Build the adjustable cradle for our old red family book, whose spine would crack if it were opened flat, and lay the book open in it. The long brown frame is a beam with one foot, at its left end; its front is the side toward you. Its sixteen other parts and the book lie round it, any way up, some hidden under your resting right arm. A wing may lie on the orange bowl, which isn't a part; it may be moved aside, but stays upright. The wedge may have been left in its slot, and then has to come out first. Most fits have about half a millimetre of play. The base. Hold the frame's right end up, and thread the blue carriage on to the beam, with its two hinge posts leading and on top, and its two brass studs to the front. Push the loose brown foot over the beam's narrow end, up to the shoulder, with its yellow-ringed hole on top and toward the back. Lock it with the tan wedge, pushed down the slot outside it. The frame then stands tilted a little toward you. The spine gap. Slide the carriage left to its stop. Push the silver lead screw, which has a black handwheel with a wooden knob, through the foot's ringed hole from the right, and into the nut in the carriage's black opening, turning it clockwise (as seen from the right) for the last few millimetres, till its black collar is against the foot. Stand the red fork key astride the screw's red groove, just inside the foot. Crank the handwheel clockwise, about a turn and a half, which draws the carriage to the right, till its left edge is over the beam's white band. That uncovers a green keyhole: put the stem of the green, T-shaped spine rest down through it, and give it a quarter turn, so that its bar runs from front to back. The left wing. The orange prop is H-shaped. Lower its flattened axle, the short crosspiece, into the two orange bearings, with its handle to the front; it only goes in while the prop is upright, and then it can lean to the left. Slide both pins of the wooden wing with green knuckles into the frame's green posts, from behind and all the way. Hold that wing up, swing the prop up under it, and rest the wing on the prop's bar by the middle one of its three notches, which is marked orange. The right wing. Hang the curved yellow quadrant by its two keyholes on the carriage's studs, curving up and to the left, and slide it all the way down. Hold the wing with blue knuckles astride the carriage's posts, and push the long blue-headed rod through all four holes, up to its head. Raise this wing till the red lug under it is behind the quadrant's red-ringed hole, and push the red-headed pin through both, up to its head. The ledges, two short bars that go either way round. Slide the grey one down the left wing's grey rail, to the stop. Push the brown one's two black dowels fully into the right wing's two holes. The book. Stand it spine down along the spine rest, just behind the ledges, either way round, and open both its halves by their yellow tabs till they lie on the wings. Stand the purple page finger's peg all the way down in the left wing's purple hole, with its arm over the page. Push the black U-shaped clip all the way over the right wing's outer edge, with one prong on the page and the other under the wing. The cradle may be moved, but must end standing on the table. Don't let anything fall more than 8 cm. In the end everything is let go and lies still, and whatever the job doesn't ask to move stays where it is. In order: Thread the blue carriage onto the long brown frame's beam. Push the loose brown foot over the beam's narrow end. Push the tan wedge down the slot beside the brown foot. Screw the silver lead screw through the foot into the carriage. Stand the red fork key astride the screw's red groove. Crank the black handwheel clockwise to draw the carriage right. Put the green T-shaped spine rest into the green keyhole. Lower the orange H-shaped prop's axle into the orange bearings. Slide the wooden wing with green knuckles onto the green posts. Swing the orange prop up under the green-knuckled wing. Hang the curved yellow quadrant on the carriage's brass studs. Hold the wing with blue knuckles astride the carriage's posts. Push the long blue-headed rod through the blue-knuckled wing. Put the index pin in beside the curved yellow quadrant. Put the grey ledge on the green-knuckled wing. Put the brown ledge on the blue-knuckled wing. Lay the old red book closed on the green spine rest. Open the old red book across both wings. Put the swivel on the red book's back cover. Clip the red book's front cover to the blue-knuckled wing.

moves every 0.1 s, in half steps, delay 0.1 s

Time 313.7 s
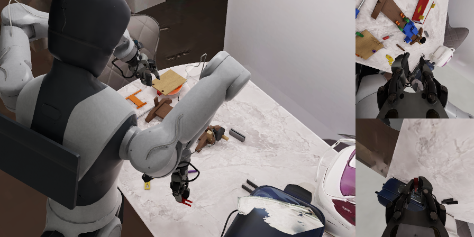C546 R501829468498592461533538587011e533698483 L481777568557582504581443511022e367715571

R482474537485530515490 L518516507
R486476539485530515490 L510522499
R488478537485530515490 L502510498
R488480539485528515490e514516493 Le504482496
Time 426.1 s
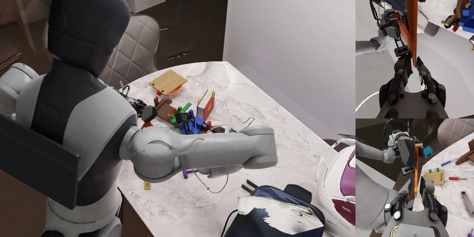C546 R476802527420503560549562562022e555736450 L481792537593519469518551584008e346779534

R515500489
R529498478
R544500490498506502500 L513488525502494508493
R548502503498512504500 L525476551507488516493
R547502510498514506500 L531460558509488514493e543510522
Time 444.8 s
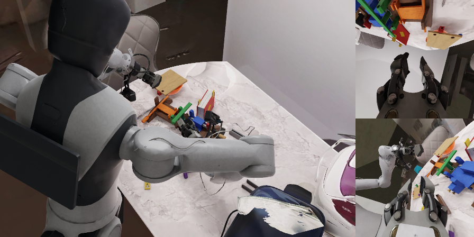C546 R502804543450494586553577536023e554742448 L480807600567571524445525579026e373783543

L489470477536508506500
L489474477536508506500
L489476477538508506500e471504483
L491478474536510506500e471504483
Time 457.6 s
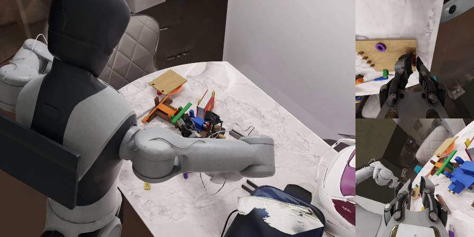C546 R502804543450494586553577536023e555742447 L433846541491600496413490451007e371749568

L500500498500500500494
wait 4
R501496490489502513507 L500476498
R503494480477504523507 L502454498498500498494
R503490476473504527500 L526448497489500485494
R505488476473506527500 L542452494483502473494
R505486476473506525500e503482448 L546458494480500469494
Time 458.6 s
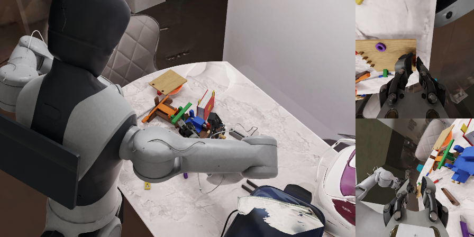C546 R503803540453501588540589521029e555738443 L436839539498599489412493453007e367746569

R505486476473504527500e501486440 L546462492478500469494
R509484478475506527500 L544464490478500471494
R509486480475506525500 L544464490478500471494e474486495
R507488478473506527500 L544464490478500469494e478486497
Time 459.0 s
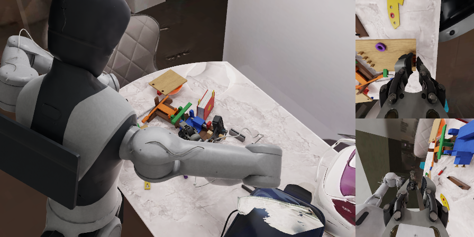C546 R504802535455510589522598500029e555734433 L446831536520594473411505454007e360745567

R505486478473506527500 L542466496478500471494
R505486476475506527500e486500431 L540466494479500473494
R507484478475506527500e482506427 L542466492478500471494
R511484479475508527500 L542466492478500471494
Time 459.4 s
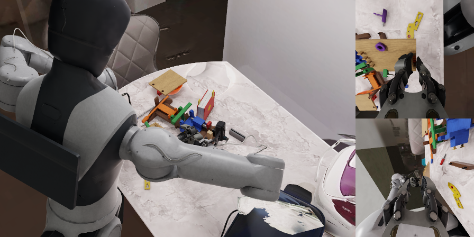C546 R504801530455520587501598478029e553733422 L455823533539582458413517453007e356744566

R509482480475506527500 L542468494478500471494
R507482480475506527500 L544466492478500471494
R507482482477508527500 L542468492478500471494e508506502
R507482482477508527500 L544466490476500471494e514508503
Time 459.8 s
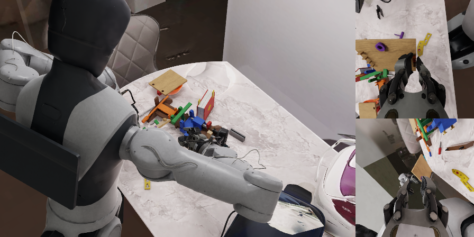C546 R505799525453529584481589459029e549734409 L464815530555563445418528450007e355747565

R507484480475506527500 L540468492479502473494
R507482480475506525500 L542468490478502471494
R507482482475506525500 L544468490478500471494
R507482482477506527500 L544468490476500471494
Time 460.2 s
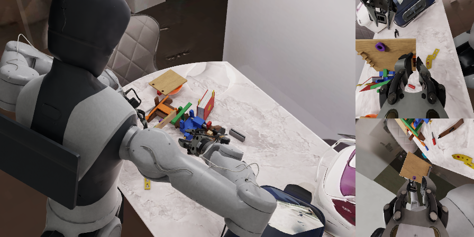C546 R506798520450536579462573443029e544737400 L473808527565540436424537446007e359750565

R507484480477506527500 L544466490476502471494
R505488482475506525500 L542466490478502471494
R503492488477506523500e498492496 L544466490478500471494
R494500506489504513500e515484517 L540470490479500475494
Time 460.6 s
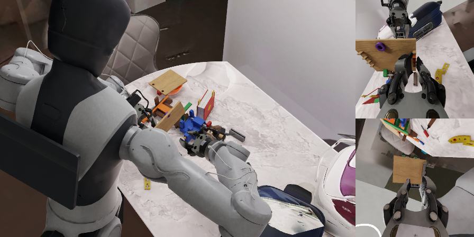C546 R507795516446540574447552433029e541739397 L482800524570514430432543440007e365756564

R487514515494500502500 L534476492483500479494
R483516515 L528480495487500483494
R488510509 L516488497491500490494
R494508500 L512490499493500490494e511520489
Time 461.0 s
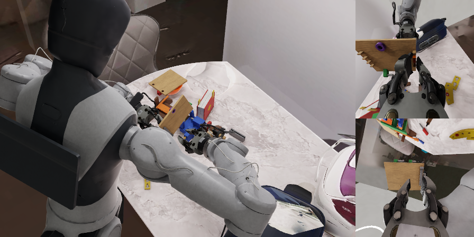C546 R505796518445540573444548432029e544736400 L488795522571496429438545436007e372762562

L514486501491500490494
L514488499491500490494
L512488501493500490494
L512490501496500492494
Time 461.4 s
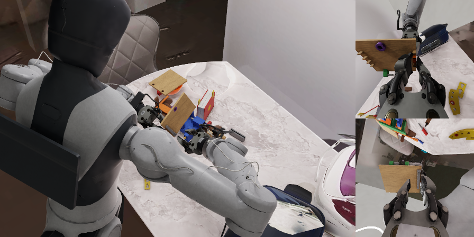C546 R504797518445541573445548432029e544736401 L490793521570488429441546434007e375765561

L512490499496500492494
L510490499494500492494
L508494500496498496494
L504496504
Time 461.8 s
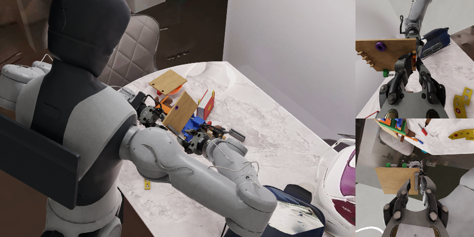C546 R504797518445541573445547432029e544736401 L492791521569482430443546432007e378767560

L502496504
L500496504
L500496504
L500496504
L500496502
L500496502
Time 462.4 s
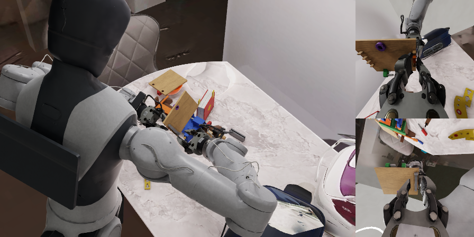C546 R504797518445541573445547432029e544736401 L493791521569482430443546432007e378767559

hold
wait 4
R496504506
R491510515500502502500
R487510515
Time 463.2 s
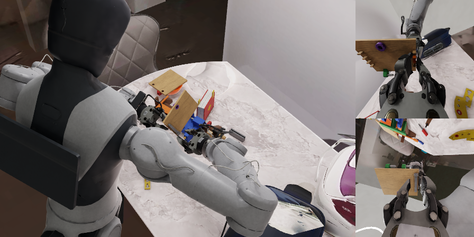C546 R504798519445540573444548432029e545736402 L493791521569482430443546432007e377767559

R487510511
R491508511
R490506509
R490506507
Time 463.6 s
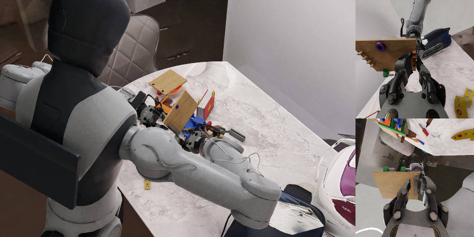C546 R502799522445540574443547432029e548735407 L493791521569482430443546432007e377767559

R490506509
R492506508
R496502504
hold
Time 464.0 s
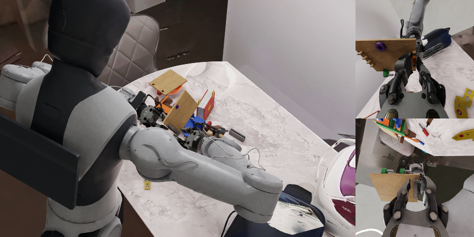C546 R501800523445540573444547432029e550734410 L493791521569482430443546432007e377767559

hold
hold
R500500500500500500471
R500500500500500500471
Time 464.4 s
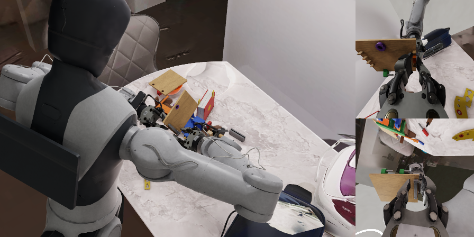C546 R501800524445540573444547432023e550734411 L493791521569482430443546432007e377767559

R500500500500500500483
R500500500500500500489
R500500500500500500489
R500500500500500500489
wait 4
L500500502500500500520
L500500502500500500520
